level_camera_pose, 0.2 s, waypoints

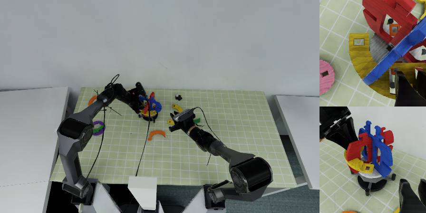R 87 771 466, -52 34 79, 83 -1 55, 15. L -85 819 546, 46 86 20, 41 -1 -91, 17. Camera 944, 2 83 55, 100 -2 0
R522693367448534579583499555015 L479705386546586520541499409017

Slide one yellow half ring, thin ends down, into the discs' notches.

R522693367448534579583499555014 L479705386546586520541499409000
